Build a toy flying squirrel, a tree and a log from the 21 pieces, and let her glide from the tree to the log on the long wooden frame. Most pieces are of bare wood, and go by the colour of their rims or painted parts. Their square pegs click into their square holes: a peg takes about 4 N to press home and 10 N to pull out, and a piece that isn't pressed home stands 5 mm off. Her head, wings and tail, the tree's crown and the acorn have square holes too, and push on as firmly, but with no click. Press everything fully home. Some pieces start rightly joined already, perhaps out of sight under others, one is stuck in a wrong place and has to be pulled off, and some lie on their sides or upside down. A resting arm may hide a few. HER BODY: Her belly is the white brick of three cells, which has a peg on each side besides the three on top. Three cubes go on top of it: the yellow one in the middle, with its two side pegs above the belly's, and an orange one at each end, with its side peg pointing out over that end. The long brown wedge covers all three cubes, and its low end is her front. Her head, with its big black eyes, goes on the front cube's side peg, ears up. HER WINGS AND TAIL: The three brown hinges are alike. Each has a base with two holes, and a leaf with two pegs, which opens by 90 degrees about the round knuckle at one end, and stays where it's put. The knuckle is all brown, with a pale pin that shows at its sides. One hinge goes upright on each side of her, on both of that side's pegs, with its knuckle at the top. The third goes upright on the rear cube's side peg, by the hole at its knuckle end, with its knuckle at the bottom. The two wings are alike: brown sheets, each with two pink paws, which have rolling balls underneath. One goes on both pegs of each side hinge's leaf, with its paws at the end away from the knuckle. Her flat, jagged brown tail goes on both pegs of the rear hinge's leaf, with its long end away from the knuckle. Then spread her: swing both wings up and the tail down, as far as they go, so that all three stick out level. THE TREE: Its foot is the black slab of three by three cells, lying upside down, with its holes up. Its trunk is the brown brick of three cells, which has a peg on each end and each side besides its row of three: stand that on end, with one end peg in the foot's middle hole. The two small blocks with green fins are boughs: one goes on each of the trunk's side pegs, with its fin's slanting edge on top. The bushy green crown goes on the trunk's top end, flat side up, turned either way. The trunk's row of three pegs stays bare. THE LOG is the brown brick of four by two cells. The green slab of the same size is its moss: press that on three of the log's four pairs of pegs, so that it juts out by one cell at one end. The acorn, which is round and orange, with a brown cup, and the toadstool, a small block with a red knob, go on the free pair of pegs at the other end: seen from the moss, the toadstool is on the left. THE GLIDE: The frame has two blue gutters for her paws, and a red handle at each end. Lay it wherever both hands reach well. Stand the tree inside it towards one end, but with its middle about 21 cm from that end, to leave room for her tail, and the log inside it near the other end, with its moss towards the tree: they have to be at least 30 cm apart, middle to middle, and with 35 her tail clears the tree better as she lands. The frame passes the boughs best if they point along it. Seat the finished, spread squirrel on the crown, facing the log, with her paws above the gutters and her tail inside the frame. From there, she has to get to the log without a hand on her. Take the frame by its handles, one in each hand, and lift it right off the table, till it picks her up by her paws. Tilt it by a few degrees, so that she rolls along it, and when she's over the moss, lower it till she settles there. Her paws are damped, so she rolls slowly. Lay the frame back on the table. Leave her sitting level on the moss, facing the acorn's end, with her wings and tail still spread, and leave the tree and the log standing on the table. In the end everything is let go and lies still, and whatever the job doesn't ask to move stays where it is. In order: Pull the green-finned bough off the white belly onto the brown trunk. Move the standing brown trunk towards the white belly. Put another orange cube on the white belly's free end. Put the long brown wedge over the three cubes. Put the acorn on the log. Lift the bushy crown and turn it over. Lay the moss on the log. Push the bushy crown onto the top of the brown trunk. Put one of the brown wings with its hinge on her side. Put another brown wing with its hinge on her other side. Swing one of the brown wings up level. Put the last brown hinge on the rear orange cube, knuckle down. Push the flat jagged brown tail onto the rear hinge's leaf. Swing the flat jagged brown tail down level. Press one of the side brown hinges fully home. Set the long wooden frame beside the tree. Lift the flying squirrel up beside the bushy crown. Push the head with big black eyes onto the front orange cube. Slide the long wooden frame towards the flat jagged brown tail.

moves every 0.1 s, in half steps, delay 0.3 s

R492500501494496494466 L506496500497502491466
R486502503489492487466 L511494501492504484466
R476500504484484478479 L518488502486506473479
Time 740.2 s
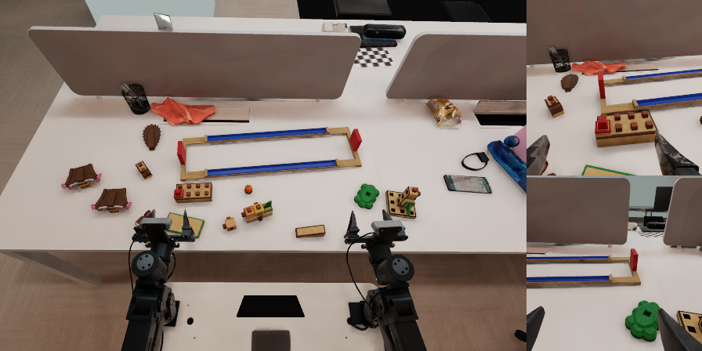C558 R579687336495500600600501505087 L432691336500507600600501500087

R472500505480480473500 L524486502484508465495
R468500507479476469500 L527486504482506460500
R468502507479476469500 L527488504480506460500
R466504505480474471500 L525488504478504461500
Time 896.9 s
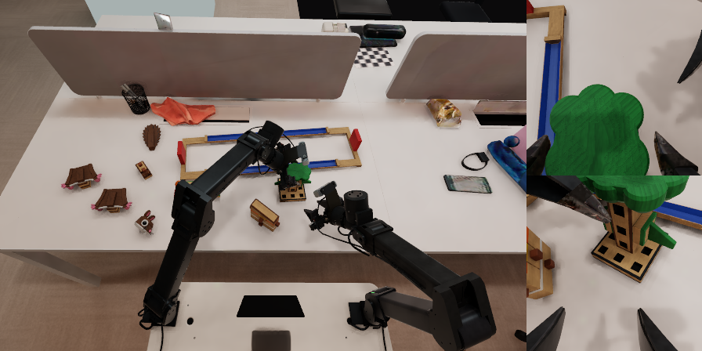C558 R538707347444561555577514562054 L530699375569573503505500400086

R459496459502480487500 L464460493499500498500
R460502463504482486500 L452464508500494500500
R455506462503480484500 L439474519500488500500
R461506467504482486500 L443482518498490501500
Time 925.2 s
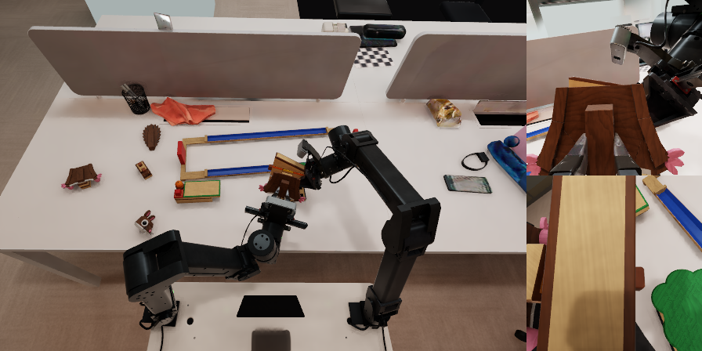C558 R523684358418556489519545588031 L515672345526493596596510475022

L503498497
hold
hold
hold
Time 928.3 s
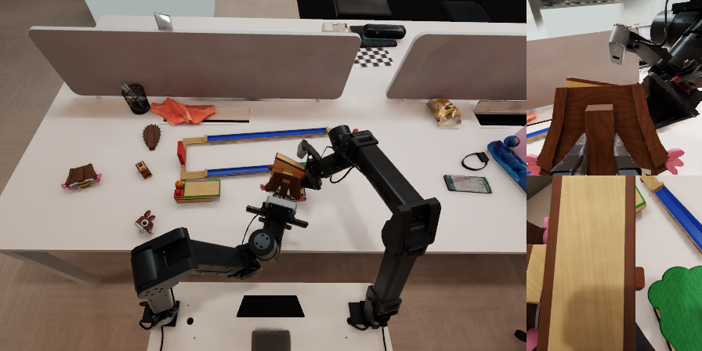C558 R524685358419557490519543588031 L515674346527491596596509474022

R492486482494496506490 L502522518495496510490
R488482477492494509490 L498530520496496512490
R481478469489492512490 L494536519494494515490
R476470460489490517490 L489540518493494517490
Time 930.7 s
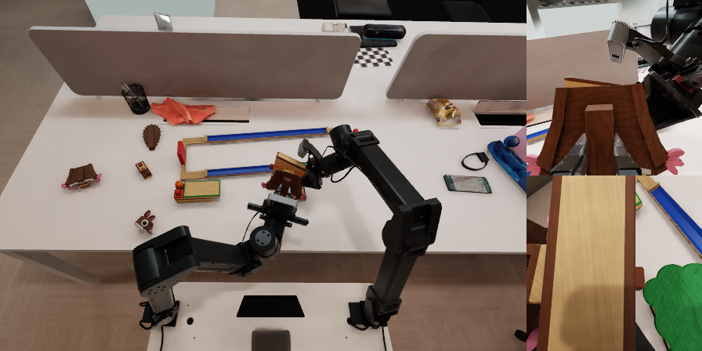C558 R524685359419558491521542588031 L516674348527491596596510474022

R494496496
R494496496
R496496495
R496494495
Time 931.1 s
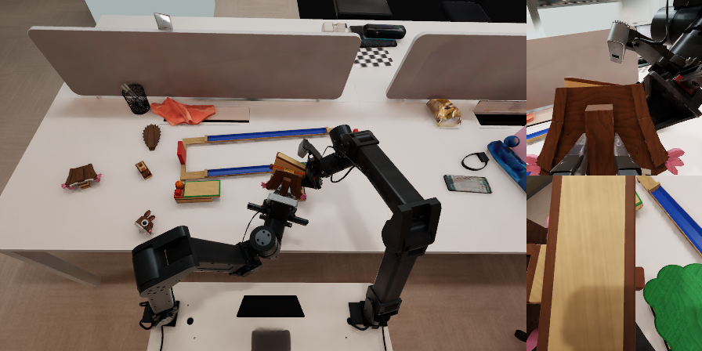C558 R524685359419558491521543588031 L516674348527492596596510474022

R496494495
R496496495
R496496495
R497496497
R497496497
R497496497
R497496497
R497498497
R497498499
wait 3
R502496506513502495490 L499496498486498503490
R505494513527504493490 L501490496473498507490
R506492519536506488490 L501492496465496510490
R508496525541506484490 L501498496463496509490
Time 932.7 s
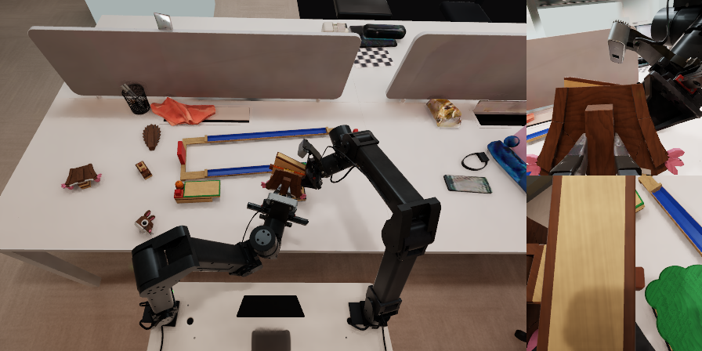C558 R524685359418557491520543588031 L516674348527494596596511474022

R508498523542506481490 L499500496463496509490
R509498520540506482490 L499500496463498509490
R509494520541506484490 L499498496465498508490
R509494520541506484490 L501498496463498509490
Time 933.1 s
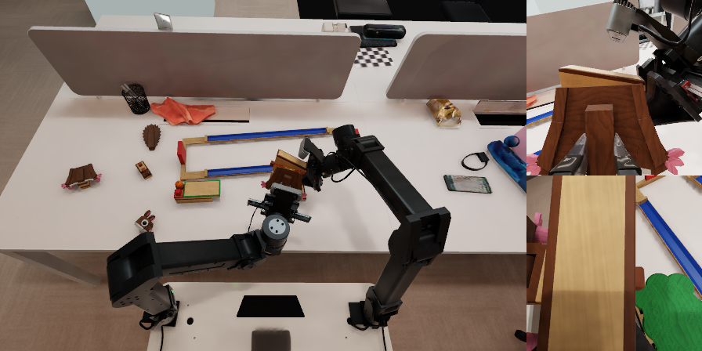C558 R525682362420560506524523594031 L516671348524518596596511474022

R508492523543506483490 L499496498463496509490
R508490523545506483490 L498496501465496508490
R507490521545506483490 L501496502467496507490
R508486523543508483490 L501494502467496509490
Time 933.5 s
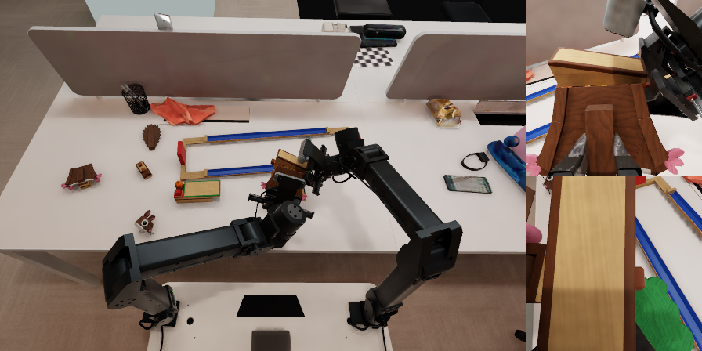C558 R526680363424562519527503596031 L516670347521538590596511473022

R508484523544508485490 L499490504469496508490
R507482521544508485490 L500488506469496508490
R507484521532508489490 L503490508485496505490
R507488521519506494490 L503492509
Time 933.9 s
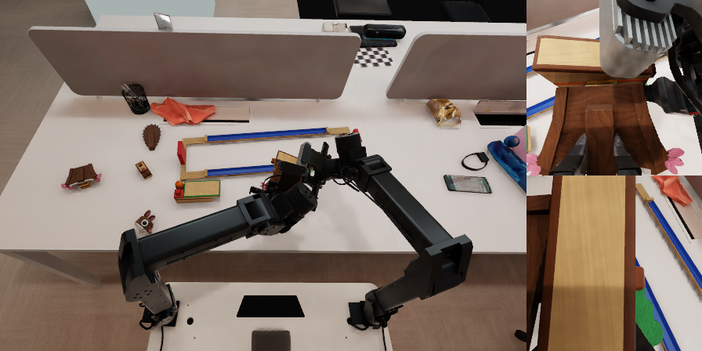C558 R526679365429562535528480594031 L516669346516561578596510472022

R508490523513506495490 L505490513508496497490
R508488523513508495490 L505488515509496497490
R508488523513508495490 L507488514509496497490
R508488523513508495490 L507488514509496497490
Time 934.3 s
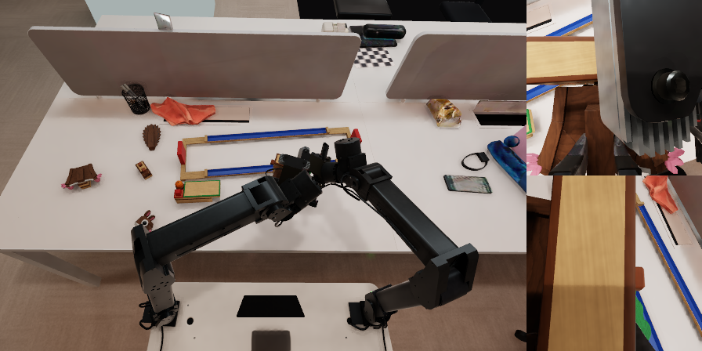C558 R526678364432560541527468591031 L516669345513572568595510471022

R509490520511508496490 L506488513509496497490
R508494516508506497490 L505490509507498496490
R506498511504504499490 L504492505
R504502507 L503496503
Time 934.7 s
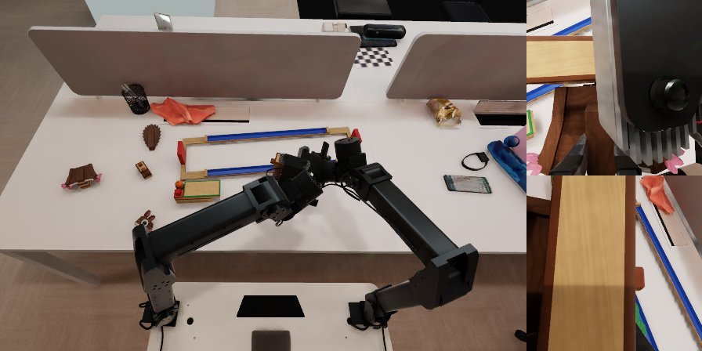C558 R526677366432559544528465589031 L516669346512570570596511473022

R504502505 L503496501
R503502503 L502496499
R503502503 L502496499
R503502501 L502496499
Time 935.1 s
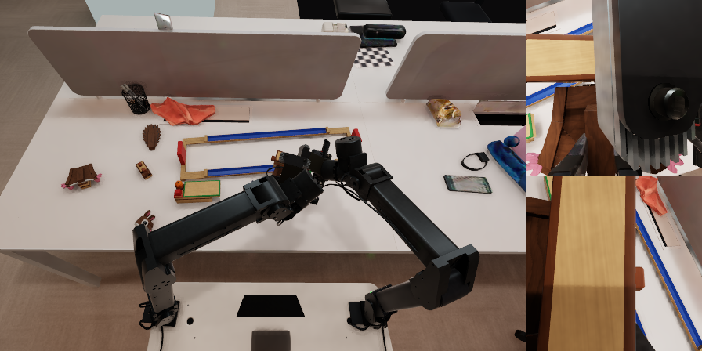C558 R527676367433558546529463588031 L516668347512569571596511473022

R503502501
R503502501
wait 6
L500500500500500500523
L500500500500500500523
L497502499498500501519
R511498513504508499490 L487512494496500508500
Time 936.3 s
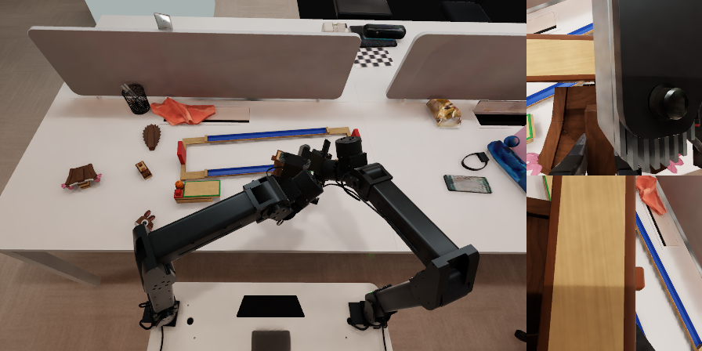C558 R527676367433558546528463588031 L517668348513569571596510473024

R511498513504508499490 L483500481494500508500
R508496512504506499490 L480486471496500506500
R504496507 L457480479494496506500
R501496504 L435480495492492509500
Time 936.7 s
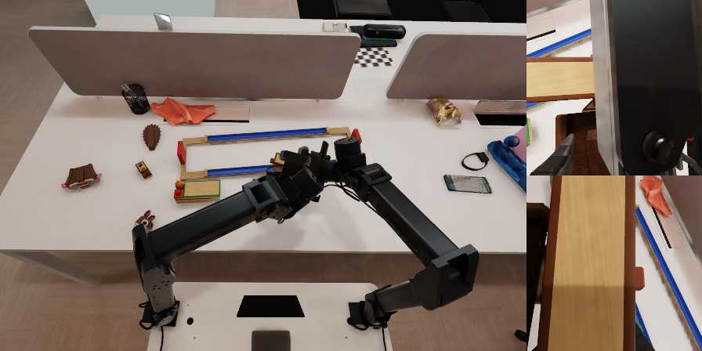C558 R526677365432559544527464589031 L517667348514568572596509473043

R501496502 L437490502492492509500
L437502509492494509500
L433510514490494508500
L427514521487494511500
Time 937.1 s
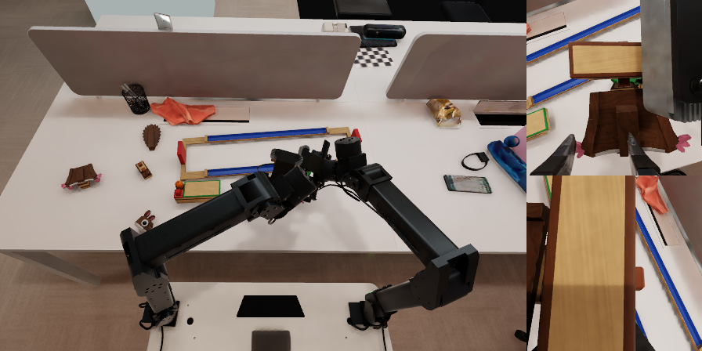C558 R527677367433559546528463588031 L509662346509570571596512476043

L451512512490496508500
L451516511488496508500
L441518512486496507500
L426518517486494507500
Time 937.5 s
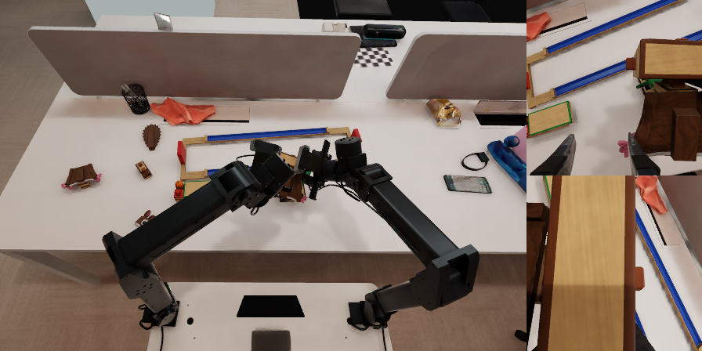C558 R527676367434559546528462588031 L495661350502573568597515482043

L450514509489496506500
L452516508489496506500
L442520509485496505500
L426520513485492505500
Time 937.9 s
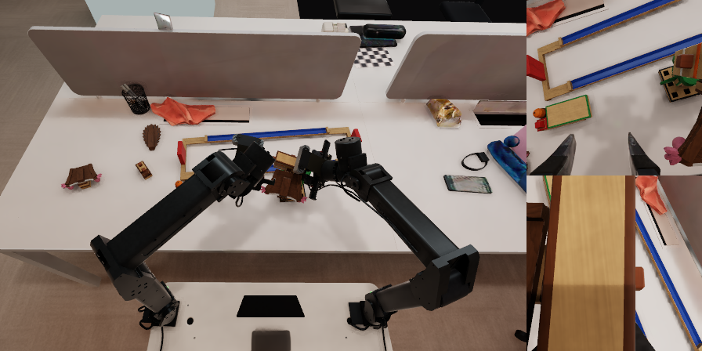C558 R527676367434559546528462588031 L483662354496576565598517486043

L451516506489496504500
L453518505486496503500
L443520507485496501500
L427520508484492501500
